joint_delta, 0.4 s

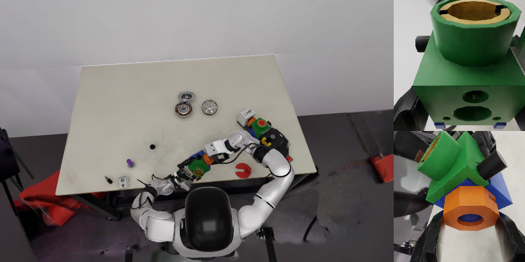R joints -98 -61 100 6 58 -2 60, 282 -44 148, -12 64 -76, 94 32 13, 50. L joints -30 34 -54 38 28 -66 40, 270 9 115, 42 -81 40, -44 -57 -70, 63. Camera -100 35 1049, 49 -3 -87, -5 -100 0

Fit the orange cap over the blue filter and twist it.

R492508502505525528508486 L499499499499501498503486
